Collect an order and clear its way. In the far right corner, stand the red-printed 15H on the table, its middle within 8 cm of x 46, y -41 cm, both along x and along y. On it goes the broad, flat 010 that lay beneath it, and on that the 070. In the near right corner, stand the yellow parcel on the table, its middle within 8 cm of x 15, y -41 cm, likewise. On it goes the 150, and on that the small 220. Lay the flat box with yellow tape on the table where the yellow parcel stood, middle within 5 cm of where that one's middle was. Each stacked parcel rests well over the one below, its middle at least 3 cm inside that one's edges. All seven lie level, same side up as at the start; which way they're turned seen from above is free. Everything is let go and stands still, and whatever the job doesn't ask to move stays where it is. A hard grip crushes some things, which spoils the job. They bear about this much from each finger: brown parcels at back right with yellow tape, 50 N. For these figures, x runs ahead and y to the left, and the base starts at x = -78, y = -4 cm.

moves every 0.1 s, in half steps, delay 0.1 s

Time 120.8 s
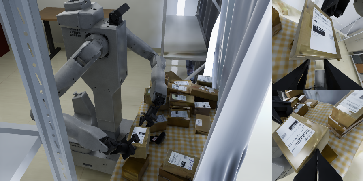C534 R499751469560563548542526413000e372706496 L507754509448554434419445519037e539713653 E500551

R483526507515496494500e506536527 L479500412487514499500e497478407
R489530512514496492500 L478502417487512499500
R496532522512492492500 L480504429488508501500
R499538532513490494500 L475510441488506501500
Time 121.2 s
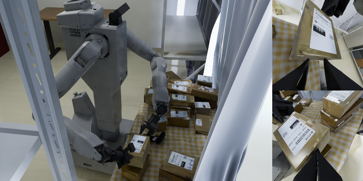C534 R494759460564563544536526411000e372710499 L507761499443555439420446526037e538710639 E500551

R502530543513488494500 L476502453488504501500
R505518548512488492500 L476490459487502504500e471524473
R504508534507490496500 L482494480496502501500e478522488
R501508518500494500500 L485508500506500498500
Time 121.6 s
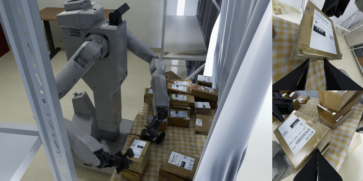C534 R493765458564564543534526410000e374712500 L508767497442555440420447528038e536711634 E500551

R502506520500494500500e502512508 L481504499
R504504520501494498500e502512508 L485492492
R502504522505494496500 L485492490
R502504522506496498500 L485492490
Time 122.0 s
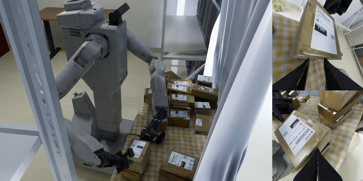C534 R493766458563565543535525410000e374712500 L508769498443558441419447526038e535712634 E500551

R502504520506494498500 L487492491
R502504522506494498500 L487492491
R502504522506496498500 L487492491
R502504520504496499500 L489492491
R502504520504494499500 L489492491
R504502522503494497500 L489494491
R499506496498498501500 L498506513504502501500
R494510471492502502500 L508520535510504497500
R493492467494502502500 L513502538508502498500
R494472471 L518482534
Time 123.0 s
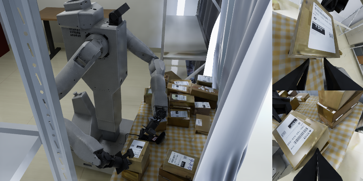C534 R492767457563566541534524409000e374712500 L505769500442559444420447527038e536712635 E500551

R498440484 L519454524
R501424498 L518432513
R516412533499488498514e495492491 L518414528504510491500
R529414558498476499507e504492484 L522414550505520482500
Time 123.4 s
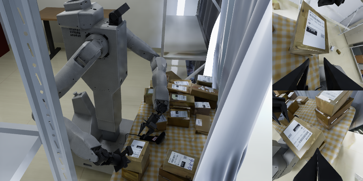C534 R492754453563566541534523409001e373709497 L506758503442560445420447527038e540708640 E500551

R549448592495464497509 L535448579508532471495
R565482610493456496500 L551488600509540460495e576384534
R571500623493450496511 L552510614510544454492e570384540
R570494621491448492509 L554506622506548450500e561388547
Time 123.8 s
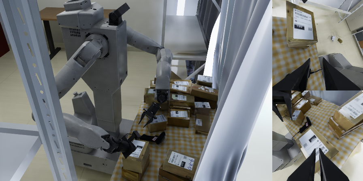C534 R500747472552567553555521419011e376706492 L508748516442572461420459543032e551692644 E500551

R573486616491448490512 L556498630504550449493e555394559
R569486609491452490508 L561494626500548448500e544406566
R549486569493468491505 L547496578499526469500
R543486554495474491509 L540498567499520473495
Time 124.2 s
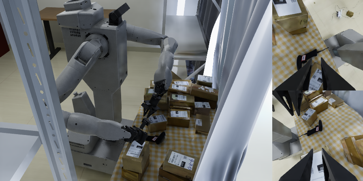C534 R512747496534568564578517440023e387704483 L516748538458588478429483568023e560675652 E500551

R534492546496476493509 L523508543499512482495
R534498561498472494505 L527502565497522474500e505498555
R537490556498474492500 L526496540497514482500e497528549
R541488557495474491508 L536508569495516476496
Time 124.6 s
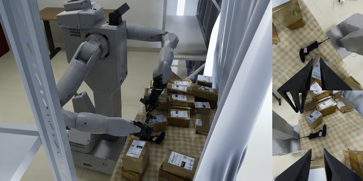C534 R518747507525569568587515453031e396704479 L520746547469593481437495578018e562670659 E500551

R540488559497474490508 L517514553498510486500
R552488585497464488505 L528504569495518476500e499500569
R565490610496454487509 L545496578488526466500e496500595
R574492641498444486509e642564524 L548502603485528461500
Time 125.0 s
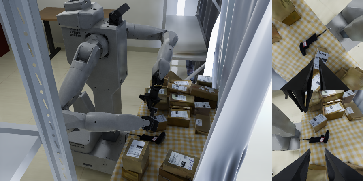C534 R523747518515570570594512468040e407707478 L524747558482596480449509586014e562670670 E500551

R582510662498436486512e665574538 L543530614487524468493
R592526682499428484508e690578551 L552536600482524468493e468520634
R591564678499428484508e686576561 L544560575484516473500e451566620
R588596674499430484505e682574568 L533596570486512479500e441592606
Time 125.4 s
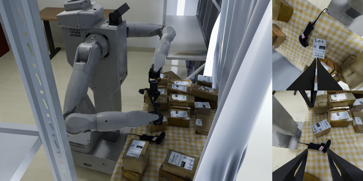C534 R529749533504570572599509487053e420714481 L531750575500595470472529592003e559669691 E500551

R580612656497436484505e663564567 L511616566493508490496e443590583
R570618634498446486500e643554563 L509608552496504493500e447578563
R555600603499458488500e612538549 L512576534
R541574571500470492500e581524535 L510548520498498499500
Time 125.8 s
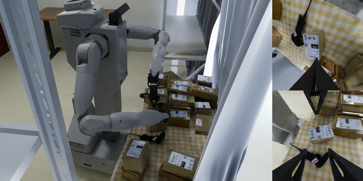C534 R537764550489570570599504511057e436721487 L533767584505593465481536591000e550683705 E500551

R528530532500486494500e544510516 L512520507e478530519
R519500501500496494500 L510512507e482526516
R509496487 L503516512
R501500496 L502518514
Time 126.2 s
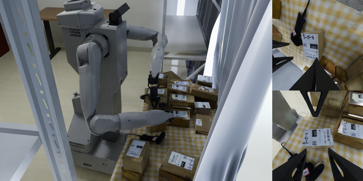C534 R541771558484570569598502520058e445724492 L534769584506592462481539590000e546688708 E500551

L509508508
L510504506
L507504502
L504504501
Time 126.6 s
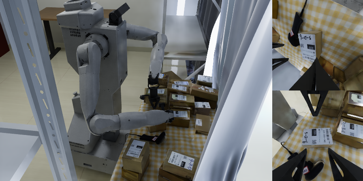C534 R541770557485571569598501520058e445723491 L534771586505593463481538591000e546688708 E500551

L502504499
hold
hold
hold
hold
hold
hold
R500504500
R500504500
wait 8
R501514502 L499514498
R501526504 L501524496
R500546506501498502500 L498546494502498499500e471556500
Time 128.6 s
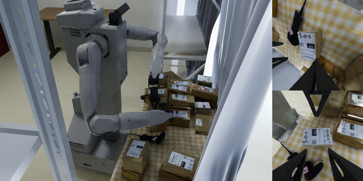C534 R541771557485571569598501521058e446724492 L536771586506593463480537591000e545689708 E500551

R500562508 L493558491e460574499
R500568508e509510510 L484574494e454580500
R499566504e509508508 L476586505e454572500
R499550498 L477568507
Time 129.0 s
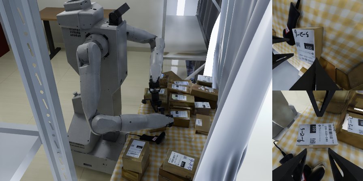C534 R541783559483570569597501522058e447725494 L538780584509592463480538590000e540698708 E500551

R507534494 L484544501
R501518510 L498518480e473542493
R497508526 L505506465e473550485
R493500535506500500500 L499500459491502498500
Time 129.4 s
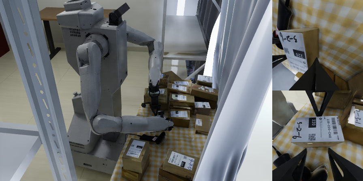C534 R541788558484571569598501522058e447726495 L539786583509593463479538590000e536704708 E500551

R489498541511498503500 L489498462489504497500
R486498539512498505500 L500488465486504496500
R486496546514498504500 L506480457484504494500e486524494
R485478542513498502500 L504464457486504494500e486522496
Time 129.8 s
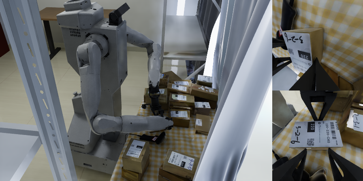C534 R541787561484569570598501522058e447727496 L538787581509592462480539590000e533709706 E500551

R482462540511496503500 L503448458486504494500
R479434535511496503500 L499420459486504496500
R483416528509498504500 L506392455484502494500
R484404523509498504500e496474464 L508378454483502492500
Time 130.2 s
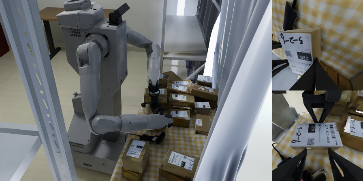C534 R540780561483568572597500523058e446725494 L537781581509593463480538590000e532709707 E500551

R483406521507498504500e500470463 L506380455483502492500
R483426521505498503500 L506402455483502492500
R484446525505498503500 L506420457483504492500
R483474530507498504500 L506450463486504494500e504504493
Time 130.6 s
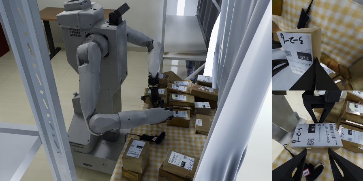C534 R540764559484568572597500522058e446720487 L537766579510592462480539590000e535705707 E500551

R484490532507498504500 L507464465486502496500e500508492
R486498531507498504500 L509474464484502494500
R484500532507496504500 L506476463484502494500
R484500532507496504500 L507474465486502494500
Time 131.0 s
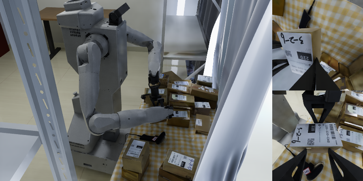C534 R540762559484568572598500522058e445719486 L537764579510592463480539590000e535705707 E500551

R486500531507498504500 L509474464486504494500
R486498531507498504500 L509474464486504494500
R486498531507498504500 L509474464486502494500
R481492522508500506500 L503468458484504494500
R476484511510502506500 L496460449482506495500
R470470490512506505500 L490446430480510495500
R464462475510510506500 L485436417480514495500
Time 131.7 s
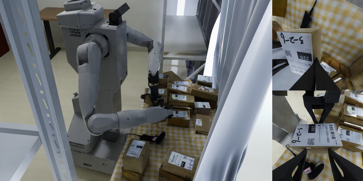C534 R538760558485566573598500521058e443717484 L536762577509592461481540590000e536706706 E500551

R459452458507514504500e442452448 L478424400480518495500
R454446447507516504500e434440442 L473416391480522495500
R450442433507518504500 L469412382480524497500
R451442429507520504500 L466412379480524497500
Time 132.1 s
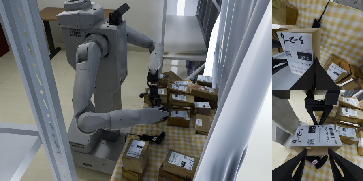C534 R533749545492564576599499511058e433707475 L532753565505590457490544589000e540706696 E500551

R450452433507520504500 L461422384483524499500
R450458435505520505500 L458430387484524501500
R452466441505518503500 L459436391485522500500
R454468442504516501500 L457440394487522499500
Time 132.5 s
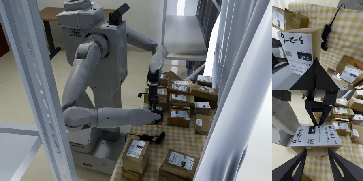C534 R526739530502563578600500497058e419691466 L528743549500589454502546589000e545705681 E500551

R458472447504516501500 L458446402488520501500e507504409
R461474451504516501500 L457448406486520502500e503504414
R465480456504514501500 L456456411487518504500
R466484462504512501500 L455460415487518504500
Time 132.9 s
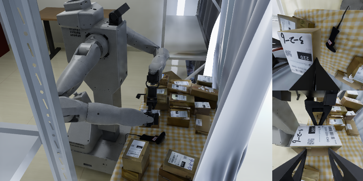C534 R520734517511563577599500487058e410672460 L524737536495589455511546588000e547704666 E500551

R478488481504508499500 L464466438487514504500
R481488483504508499500 L464466438487512504500
R481488478505510496500 L462468434488514503500
R479486469504512499500 L456466419488518503500
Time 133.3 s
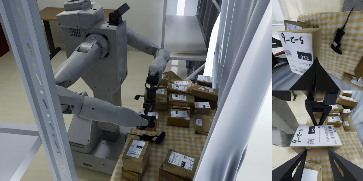C534 R516732509517563576598499480058e407655458 L521735528491589455517546587000e547703658 E500551

R483488478504506499500 L459468435488514503500
R485488475504508499500 L454468434487514504500
R479490464505514496500 L448470421489518505500
R472488446503518497500e505402509 L440470401490522507500
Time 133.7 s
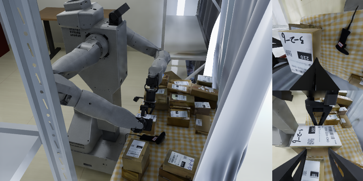C534 R512730501522562575596499473058e407639458 L518734519488589456523546586000e547702648 E500551

R471486433501518498500e503408512 L433468388487526506500
R470488430501518498500 L430468387487526506500
R469496428503520497500 L424478386488526508500
R468502426503520497500 L419482382490528509500
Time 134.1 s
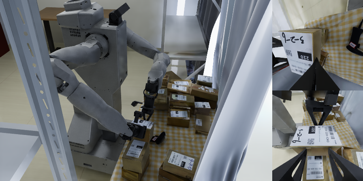C534 R504730486531562572592499461058e407623460 L513733503481589458534546582000e543699632 E500551

R476510432501518496500 L423490391490526509500
R484518442501518496500 L426496400490522509500
R494530464503514495500 L434510423488518510500
R501538481505510495500 L437518441489514512500
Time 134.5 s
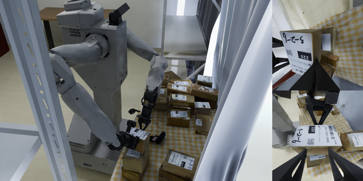C534 R496733471539564566587499450058e406619461 L507736487475589461544546577000e537697617 E500551

R509534502504504493500 L446512463491510511500
R512526513505502495500 L447506476493506510500
R507518510504502499500 L461498486493506506500
R504516507501502502500e495518497 L473500493497506503500
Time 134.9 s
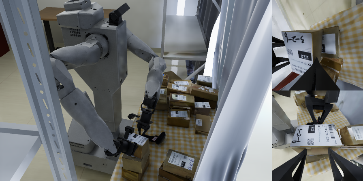C534 R495739467541564565585498448058e405623460 L506741484474588461545547576000e534698613 E500551

R505512509 L473496491497504503500
R508508512 L473496491497504503500
R508506512 L474494491497504503500
R508506512 L475494493497504503500
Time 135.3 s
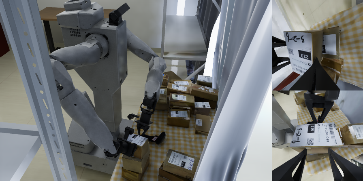C534 R494740467540565565585499448058e405624460 L505742483474588461546547575000e534698613 E500551

R508506512 L475496493497504503500
R508506512 L475496493495504504500
R508506512 L477494492495504504500
R510506512 L477496492497502505500
R510504512 L477496492497502505500
R510504512 L477496492497502505500
R494512493499504504500 L501504516500502500500
R478518473496504509500 L524510539505502496500
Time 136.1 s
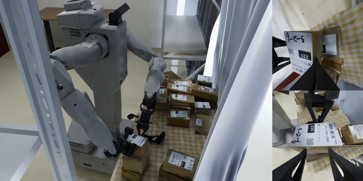C534 R494740467540565565585499448058e404624460 L505742483474588461546547575000e535698613 E500551

R473502464496504507508 L533496549
R474480460497502505508 L545482549
R484450473499500502511 L536456531501498498536
R500432485498500501507 L523438514499498498536
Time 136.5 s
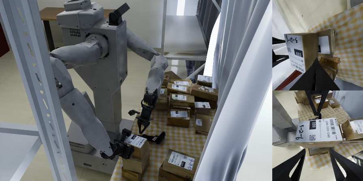C534 R489739462539566564585502447066e404620461 L507739491474589463548545575004e539696617 E500551

R507410494498500499510 L507416502499500498540
R503402497498500499507 L498402499499500498540
R501410496498500499510e479440529 L502412499499500498540
R499424496498498501507e476456526 L500424500499502498535
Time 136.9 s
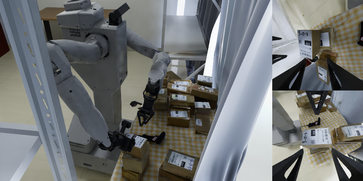C534 R489722461539566563585501447077e404607465 L509722491474589462547545576063e542690618 E500551

R504444499500500500511 L503452503501500498519
R502464499499502502508 L502468501501500498507
R499486498499502502505 L501486502e510482499
Le509488502
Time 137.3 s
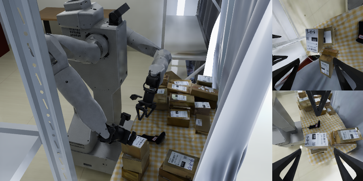C534 R490711461540566564585500448088e401601469 L509712491475589462547545575089e544685616 E500551

R500504500 L505502503
R500506500 L505504503
R498506501 L503506503
R500506500 L502506501
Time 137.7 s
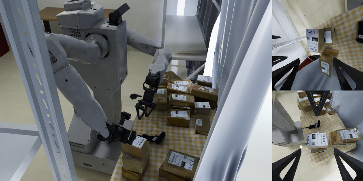C534 R490710460540567563585500447088e401600469 L509711491475589462548545575089e545683616 E500551

R500504500 L501504502
R500504500
R500504500 L501504502
L502504499
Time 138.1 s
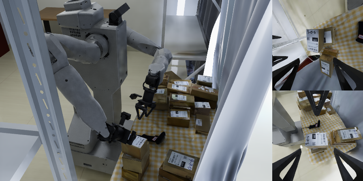C534 R490710460539567563585500447088e401600469 L509711491475589462548545575089e545683616 E500551

L500504500
hold
L500504500
L500504500
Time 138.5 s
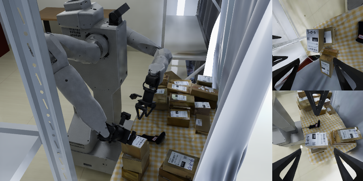C534 R490710460539567563585500447088e401600469 L509711491475589462548545575089e545683616 E500551

L502504499
L502504499
hold
hold
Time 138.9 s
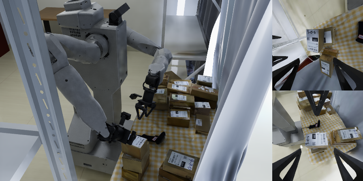C534 R490710460539567563585500447088e401600469 L509711491475589462548545575089e545683616 E500551

hold
hold
hold
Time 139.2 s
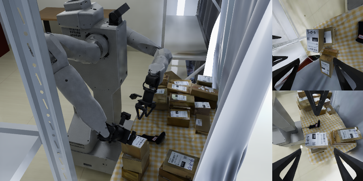C534 R490710460539567563585500447088e401600469 L509711491475589462548545575089e545683616 E500551

hold
hold
hold
hold
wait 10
done
